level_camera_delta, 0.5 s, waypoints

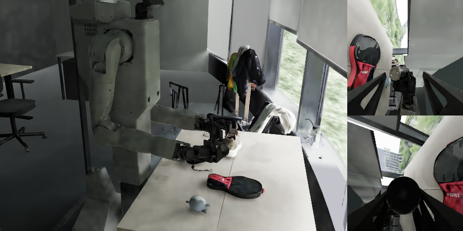R 236 720 1492, 88 14 44, 0 95 -31, 59. L 259 703 1609, 45 2 -89, -3 -100 -3, 84. Base. Camera 910, 0 34 94, 100 0 0

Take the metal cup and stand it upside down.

R532490505530509500485 L498499497497499502501 B500500500
